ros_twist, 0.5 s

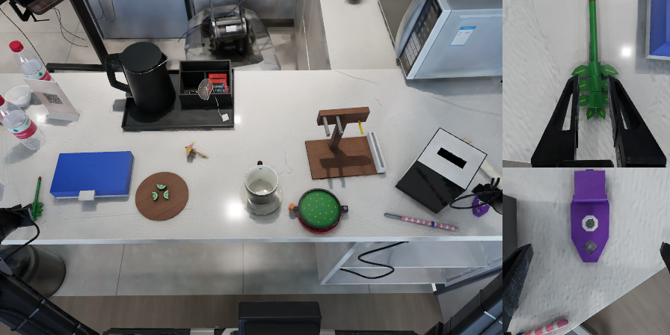R 372 -597 68, 40 -28 -87, -59 -80 -2, 101. L 353 634 50, 73 10 -67, 14 -99 1, 21. Camera 2 28 918, 48 1 -88, 1 -100 0

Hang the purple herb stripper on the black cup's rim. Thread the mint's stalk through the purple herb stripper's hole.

right_twist: {linear: {x: 0.004, y: 0.005, z: -0.013}, angular: {x: 0.01, y: 0.01, z: 0.02}}
right_gripper: {position: 0.101}
left_twist: {linear: {x: 0.000, y: 0.000, z: 0.000}, angular: {x: 0.00, y: 0.00, z: 0.00}}
left_gripper: {position: 0.021}
